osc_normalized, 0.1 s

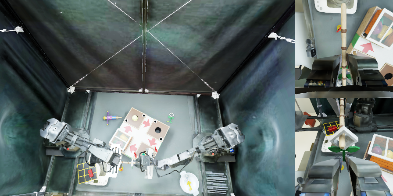R -141 27 233, 1 87 -49, 100 -2 -2, 4. L -142 107 284, 1 -1 -100, 100 -2 1, 6. Camera -220 -21 1244, 43 -1 -90, 3 -100 3

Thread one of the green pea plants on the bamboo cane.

[0.001, 0.044, -0.002, 0.000, 0.000, 0.000, 1.00, 0.000, 0.000, 0.000, 0.000, 0.000, 0.000, 1.00]
